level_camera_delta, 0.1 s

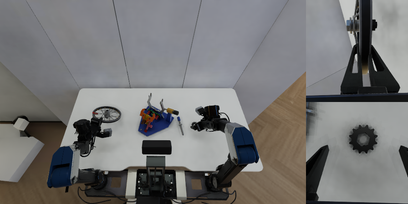R 277 899 453, -22 87 45, 90 0 44, 97. L -320 848 455, 17 49 86, -20 87 -45, 12. Camera 951, -1 82 57, 100 1 0

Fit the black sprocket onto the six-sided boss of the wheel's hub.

R500500500500500500501 L517491472498518501488
